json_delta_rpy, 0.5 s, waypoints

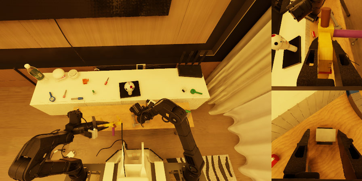R 358 -124 32, 60 -40 -70, -56 -83 -1, 39. L 208 155 198, 21 -91 -35, -81 4 -59, 18. Camera 34 -14 982, 45 0 -89, -1 -100 0

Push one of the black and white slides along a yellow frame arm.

{"right": {"position": {"x": 5.1, "y": -5.2, "z": -7.4}, "grip": 0.00}, "left": {"position": {"x": -0.2, "y": 0.0, "z": -0.1}, "rotation": {"roll": 0.0, "pitch": 0.1, "yaw": 0.0}, "grip": 0.00}}
